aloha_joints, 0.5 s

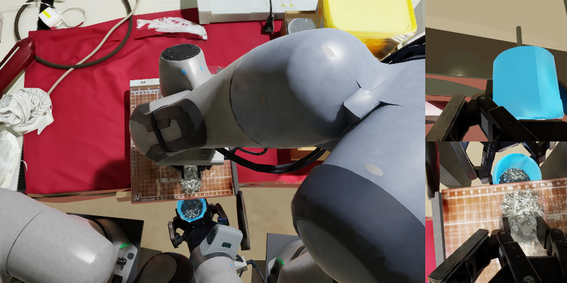R joints 22 5 26 -149 18 134 26, 194 46 61, -41 -5 -91, -12 99 0, 35. L joints -19 -78 -125 -160 -65 125 -92, 123 41 -11, 67 34 -66, -45 89 0, 72. Camera -1 -26 907, 31 3 -95, 10 -100 0
[-0.329, -1.370, -2.190, -2.785, -1.127, 2.176, -1.605, 0.82, 0.391, 0.096, 0.445, -2.597, 0.320, 2.343, 0.457, 0.40]

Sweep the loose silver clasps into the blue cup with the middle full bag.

[-0.329, -1.370, -2.190, -2.785, -1.127, 2.176, -1.605, 0.36, 0.410, 0.044, 0.486, -2.669, 0.380, 2.368, 0.452, 0.00]
